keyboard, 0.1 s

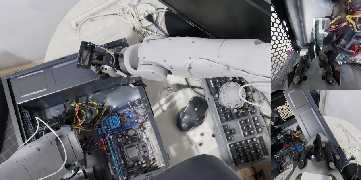R -128 1070 320, -73 67 12, 16 0 99, 0. L -215 1211 59, -11 99 0, 91 10 40, 1. Camera 1277, 0 97 22, 100 0 0

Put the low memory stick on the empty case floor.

L> d2 f1 w1 z11
